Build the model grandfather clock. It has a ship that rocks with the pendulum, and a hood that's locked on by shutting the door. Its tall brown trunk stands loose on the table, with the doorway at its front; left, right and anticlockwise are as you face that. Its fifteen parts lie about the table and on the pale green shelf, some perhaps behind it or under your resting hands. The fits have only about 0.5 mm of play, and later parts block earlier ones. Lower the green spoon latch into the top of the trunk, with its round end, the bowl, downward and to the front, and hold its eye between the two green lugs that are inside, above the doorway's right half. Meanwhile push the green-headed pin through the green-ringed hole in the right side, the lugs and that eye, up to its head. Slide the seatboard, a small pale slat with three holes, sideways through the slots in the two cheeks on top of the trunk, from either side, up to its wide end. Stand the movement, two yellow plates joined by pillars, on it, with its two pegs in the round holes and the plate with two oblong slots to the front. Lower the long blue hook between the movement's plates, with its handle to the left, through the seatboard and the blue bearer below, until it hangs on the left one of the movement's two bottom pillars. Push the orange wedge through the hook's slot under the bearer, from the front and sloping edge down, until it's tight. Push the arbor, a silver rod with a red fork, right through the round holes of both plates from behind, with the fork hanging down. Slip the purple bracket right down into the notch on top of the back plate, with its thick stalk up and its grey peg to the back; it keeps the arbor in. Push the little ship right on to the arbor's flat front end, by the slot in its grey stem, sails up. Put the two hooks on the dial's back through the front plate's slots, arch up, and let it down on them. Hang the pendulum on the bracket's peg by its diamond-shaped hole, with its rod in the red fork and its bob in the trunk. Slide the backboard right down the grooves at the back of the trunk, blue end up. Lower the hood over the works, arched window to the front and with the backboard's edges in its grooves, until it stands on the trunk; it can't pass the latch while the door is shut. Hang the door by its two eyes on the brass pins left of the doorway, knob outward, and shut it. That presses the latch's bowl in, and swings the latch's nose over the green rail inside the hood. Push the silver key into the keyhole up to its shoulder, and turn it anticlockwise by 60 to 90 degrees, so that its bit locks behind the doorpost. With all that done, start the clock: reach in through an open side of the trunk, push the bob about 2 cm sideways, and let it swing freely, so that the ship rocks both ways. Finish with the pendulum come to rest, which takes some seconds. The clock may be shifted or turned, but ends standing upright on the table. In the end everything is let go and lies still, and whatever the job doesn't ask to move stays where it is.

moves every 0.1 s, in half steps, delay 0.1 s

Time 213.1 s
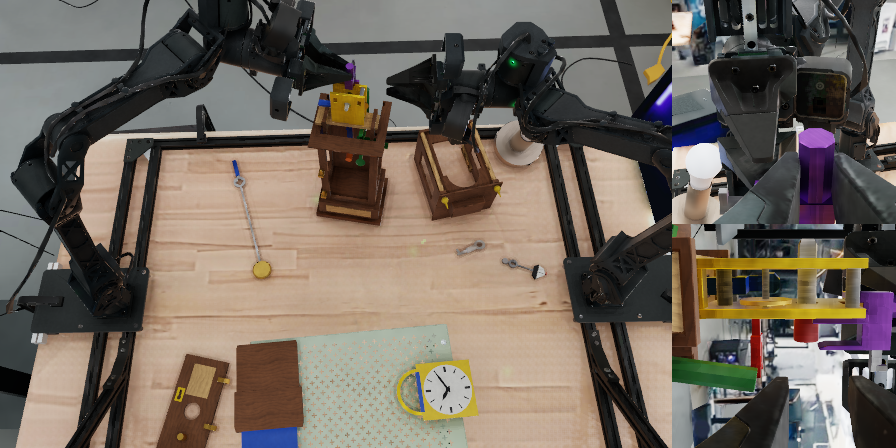C566 R511667379400502505497400498020 L497660374597518487485507401011

L500508500
L500508500
L500506500
L500506500
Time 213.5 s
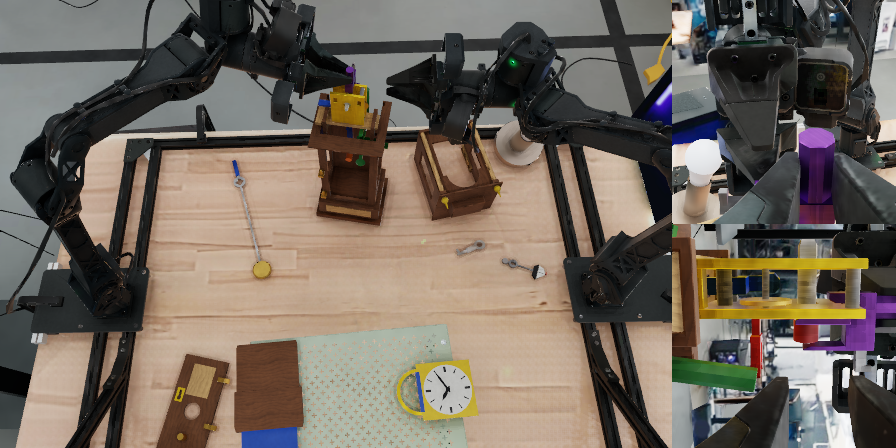C566 R511667379400502505497400498020 L497662374597518487485507401011

hold
hold
hold
hold
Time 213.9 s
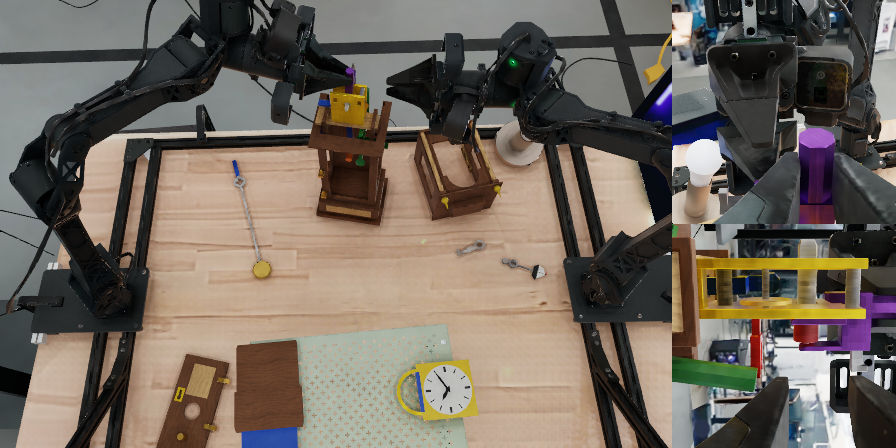C566 R511667379400502505497400498020 L497662374597518487485508401011

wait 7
L500500500500500500514
L500502500500500500507
hold
hold
hold
